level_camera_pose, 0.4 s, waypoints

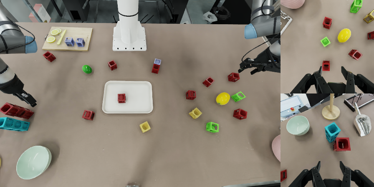R -542 589 206, -12 97 -23, -89 0 46, 72. L 664 561 409, 1 100 1, -99 1 17, 72. Camera 700, 4 91 41, 100 -5 0
R365647302488597477411500546072 L666640352501600501401501517072

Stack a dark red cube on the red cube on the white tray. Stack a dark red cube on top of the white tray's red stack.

R364647302488597477411500546071 L674637362500600500402500518072
